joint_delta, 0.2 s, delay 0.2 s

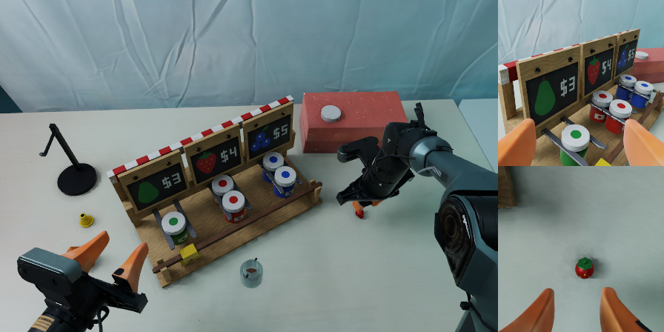R joints -4 115 -73 4 51 -24, 383 -311 65, 7 3 -100, 32 -95 -1, 35. L joints -68 58 -9 -60 -49 32, 233 135 223, 90 -39 -18, -38 -92 10, 64. Camera -13 -46 746, 59 -3 -80, -5 -100 0

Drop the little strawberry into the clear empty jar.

R497500499500492496501 L500500500500500500501
